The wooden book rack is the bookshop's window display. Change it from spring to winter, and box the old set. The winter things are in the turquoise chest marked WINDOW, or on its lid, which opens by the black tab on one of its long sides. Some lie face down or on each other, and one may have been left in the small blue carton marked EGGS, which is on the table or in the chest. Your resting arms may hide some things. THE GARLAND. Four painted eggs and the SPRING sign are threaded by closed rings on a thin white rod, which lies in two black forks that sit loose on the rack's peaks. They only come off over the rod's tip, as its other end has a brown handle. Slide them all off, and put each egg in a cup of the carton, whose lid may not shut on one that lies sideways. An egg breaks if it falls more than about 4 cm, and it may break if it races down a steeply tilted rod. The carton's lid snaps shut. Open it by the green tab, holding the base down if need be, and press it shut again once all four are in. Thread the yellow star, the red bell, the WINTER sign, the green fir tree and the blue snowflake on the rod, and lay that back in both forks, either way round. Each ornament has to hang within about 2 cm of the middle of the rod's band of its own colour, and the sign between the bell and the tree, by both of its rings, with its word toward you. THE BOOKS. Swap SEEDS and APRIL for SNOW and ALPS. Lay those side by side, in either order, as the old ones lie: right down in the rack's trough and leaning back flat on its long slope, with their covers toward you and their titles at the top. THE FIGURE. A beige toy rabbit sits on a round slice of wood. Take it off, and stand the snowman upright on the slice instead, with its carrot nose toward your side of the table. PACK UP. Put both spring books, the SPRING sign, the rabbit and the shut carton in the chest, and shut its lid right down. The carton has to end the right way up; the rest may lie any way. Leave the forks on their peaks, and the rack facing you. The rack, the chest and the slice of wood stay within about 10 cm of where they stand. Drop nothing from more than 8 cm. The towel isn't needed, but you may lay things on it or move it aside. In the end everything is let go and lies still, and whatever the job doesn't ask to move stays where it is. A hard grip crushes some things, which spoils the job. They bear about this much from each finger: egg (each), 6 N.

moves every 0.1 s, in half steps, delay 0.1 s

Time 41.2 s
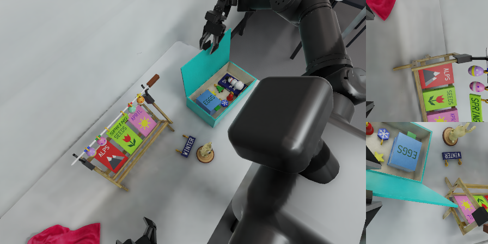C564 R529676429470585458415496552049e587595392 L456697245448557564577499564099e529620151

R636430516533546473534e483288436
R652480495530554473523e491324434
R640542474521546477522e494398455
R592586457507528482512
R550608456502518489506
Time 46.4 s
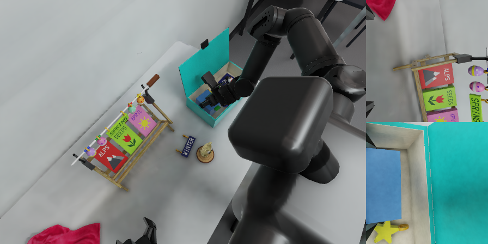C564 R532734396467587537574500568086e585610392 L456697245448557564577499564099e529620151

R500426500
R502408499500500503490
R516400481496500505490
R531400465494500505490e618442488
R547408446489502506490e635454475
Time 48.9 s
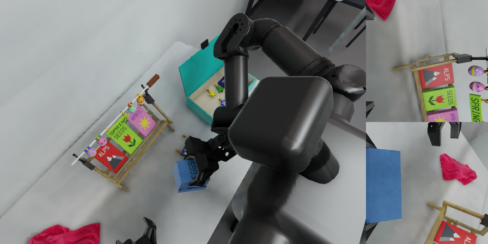C564 R502688284437570467476523594086e550613379 L456697245448557564577499564099e529620151

R441538397511456504490
R445568426520458500490
R451592447528460497490e444526424
R462610476533466491490e462542431
R473614487532472486490
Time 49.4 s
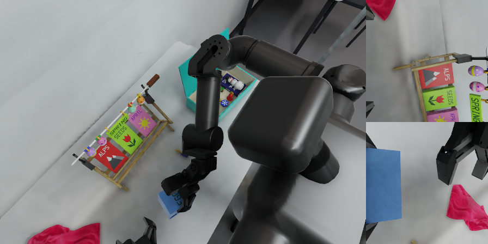C564 R489705265453577457442509581086e532617360 L456697245448557564577499564099e529620151

R484604495526478491490
R488590491517486493490e529614466
R500580490507494492490e535600474
R504570489
R506556498
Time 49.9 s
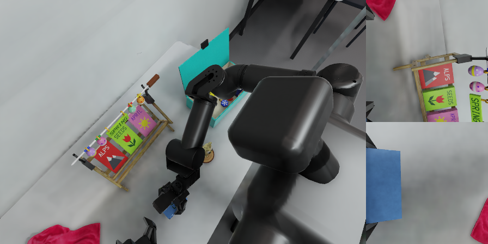C564 R485729264464587466430499572086e533637349 L456697245448557564577499564099e529620151

R506540498e522540489
R505518496e515526494
R505504496
hold
hold
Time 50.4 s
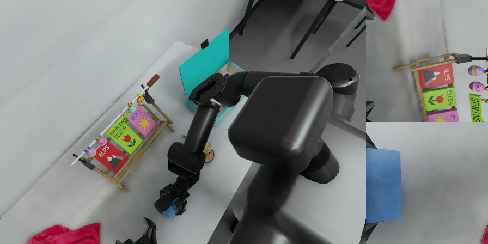C564 R486736263464587466431500572086e537643347 L456697245448557564577499564099e529620151

hold
R501500502500498500514
R501498502500498500513
R504476505500500500510
R506452505e512500523
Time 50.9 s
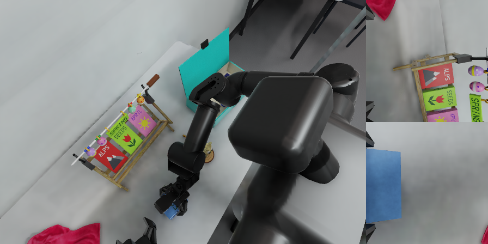C564 R486735264465587465430501572096e537643349 L456697245448557564577499564099e529620151

R513436531500496503500e525490551
R525432551496494501500
R535448588497488502500
R541458606494484505500
R548468619495484504500
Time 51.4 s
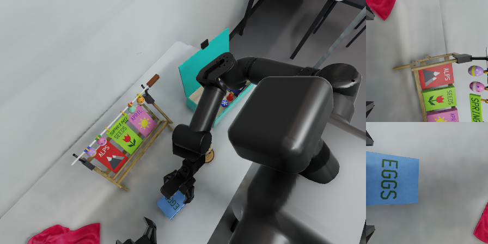C564 R493721276467585460425502566098e545636364 L456697245448557564577499564099e529620151

R549470618497484502500
R548468616497486502494
R549468618496486501494
R548468616494486502495
R547468617495486504500
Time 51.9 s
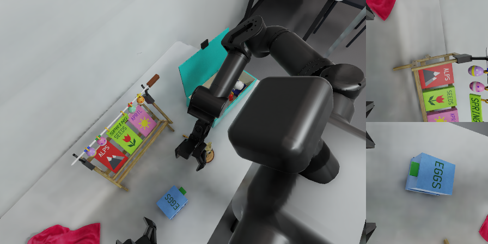C564 R506713305472582450416504554093e567621386 L456697245448557564577499564099e529620151

R549470618497486502500
R549468618497486502500
R551470616494484502494
R552474618492480503494
R552500584489466506500
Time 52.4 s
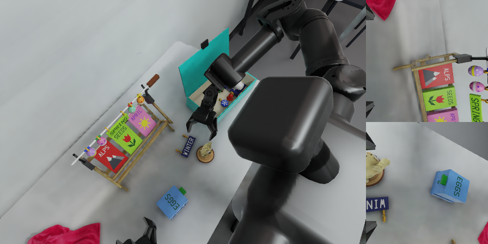C564 R520704333480578441407505537089e591610392 L456697245448557564577499564099e529620151

R552524546485452506500
R538552477482450503500
R517568428484456502500
R512560414486462501494
R507548432490470503494
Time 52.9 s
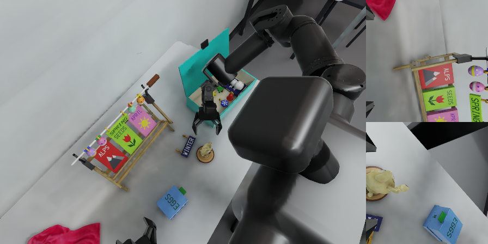C564 R528713332503568427400502498086e585617391 L456697245448557564577499564099e529620151

R506534454494480502495
R503522468496486501500
R502512486497492500500
R501504494
hold
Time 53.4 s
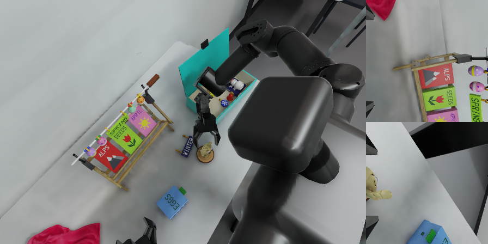C564 R529719323512565425401500484080e575625387 L456697245448557564577499564099e529620151

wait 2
R501520494
R501540492
R505550486
R505550486
R502536489
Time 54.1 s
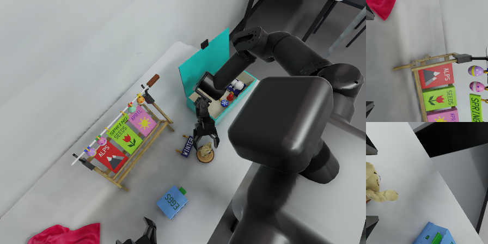C564 R529726321513565425401500484080e572629385 L456697245448557564577499564099e529620151

R502526493
R501514494500500500460
R502506496500500500460
R500502500500500500462
R500502500500500500481
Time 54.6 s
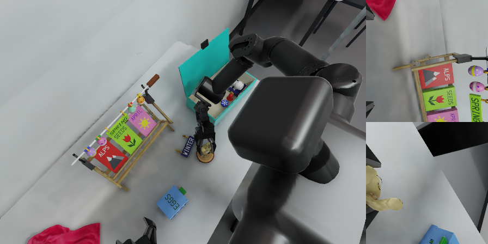C564 R529731320513564425401500484049e570633383 L456697245448557564577499564099e529620151

R500502500500500500483
R500502500500500500483
R500476500500500500483
R500450500
R498426531508502511490
R499418560515504521490
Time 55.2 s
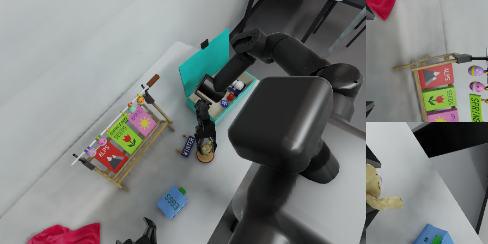C564 R530725320512565425401500484048e574628385 L456697245448557564577499564099e529620151

R497422594525506531490
R496430612531506539490
R496436622534506542490
R498442626534508542490
R500464629537510547490
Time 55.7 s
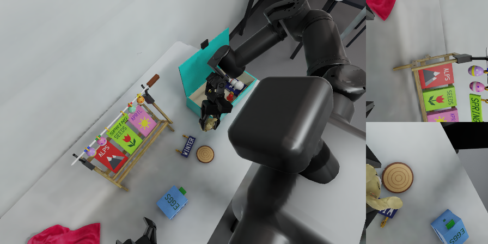C564 R530708346487582445405474483048e598610392 L456697245448557564577499564099e529620151

R504484631541510552490
R510518622541508552490
R514544617542508551490
R522568593535508541490
R522578573528508534490
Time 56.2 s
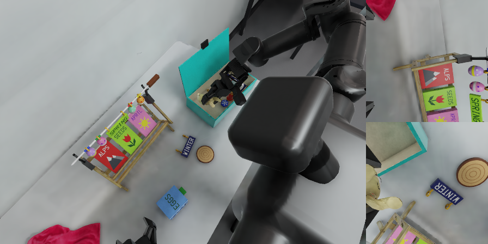C564 R530711379443580479425440472048e620608387 L456697245448557564577499564099e529620151

R519584543517504517490
R519586516509502506490
R508580501
R511582494
R508562494
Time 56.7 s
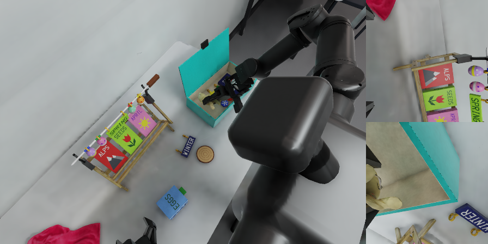C564 R532730388431572492434433466048e613614389 L456697245448557564577499564099e529620151

R508544494
R506522498
R503508498
hold
hold
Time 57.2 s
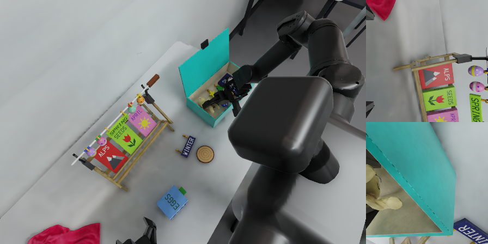C564 R533737388432573491433434466048e607619389 L456697245448557564577499564099e529620151

R503500500498500501514
R503500500498500501513
R517486503499500498510
R530470503
R537462527510494490500
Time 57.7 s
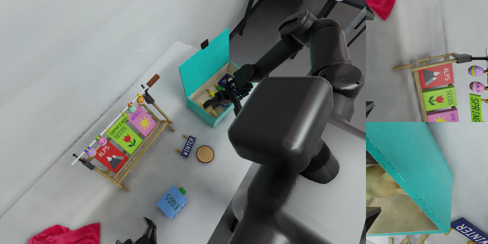C564 R535736387433573490433434466059e609617389 L456697245448557564577499564099e529620151

R539462543519488479500
R519474563527484470500
R502492570534480462500
R492498573536476461500
R492498570534476462500
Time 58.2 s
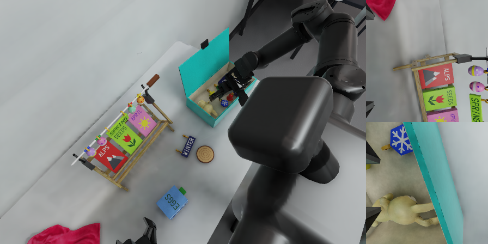C564 R544732400457591501425465444059e613611389 L456697245448557564577499564099e529620151

R495498561528480467500
R497500550523484473500
R499502536517488480500
R499502523511492487500
R499500513505496494500
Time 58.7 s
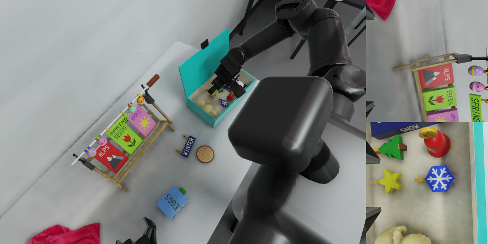C564 R544733412481597516429498429059e601609392 L456697245448557564577499564099e529620151

R499498506
hold
hold
hold
R498518501
R498540504
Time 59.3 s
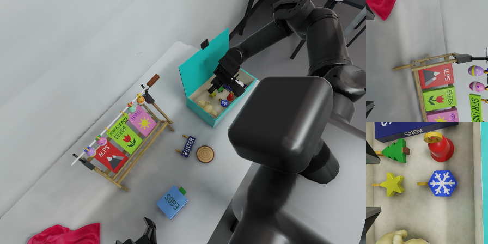C564 R543733414482597518430500429059e599610392 L456697245448557564577499564099e529620151

R503552500
R504554499
R504542499
R504530499
R502516499
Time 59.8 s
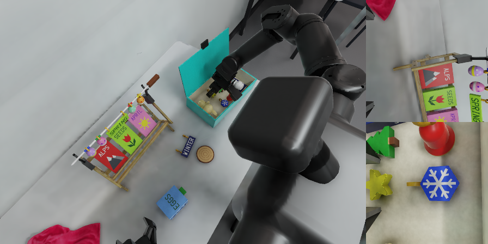C564 R543744414482597518430500429059e592615392 L456697245448557564577499564099e529620151

R502506499
R500502500500500500474
R500504500500500500474
R500504500498500501483
R502502499498500501492
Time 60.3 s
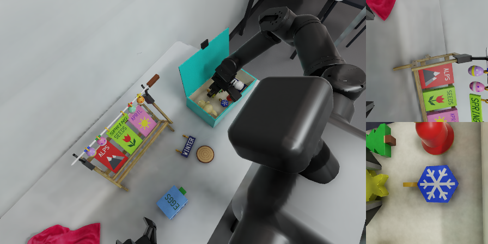C564 R543745414482597518430500428042e591616391 L456697245448557564577499564099e529620151

R502502499500500500492
R502502499500500500492
hold
R502480499
R502458499
R496428501
R490410497
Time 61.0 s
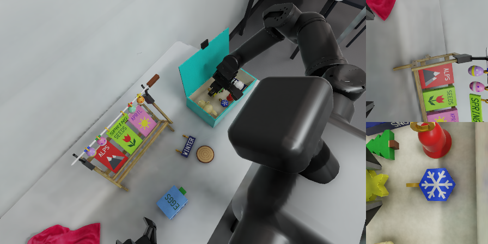C564 R544740414483597517430501428042e594613392 L456697245448557564577499564099e529620151

R472412469501496504490
R456422440501492504490
R446440413500490503490
R438450402500488503490
R437458395498486501490
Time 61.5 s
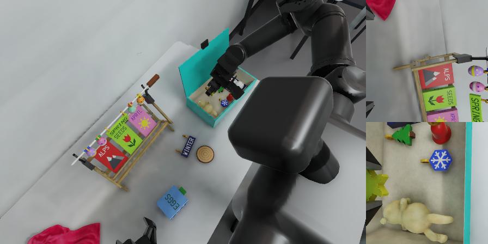C564 R537722400482597517434501425042e601605392 L456697245448557564577499564099e529620151

R437460395498486501490
R436466393500486503490
R437472390500486503490
R441488387498486501490
R441498387497486500490
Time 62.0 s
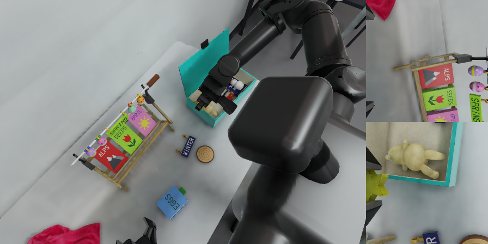C564 R521714373479597515442500418042e589604393 L456697245448557564577499564099e529620151

R445510384499484498490
R443518386500484500490
R446532386497486500490
R445540392499486498490
R447548395500488500490
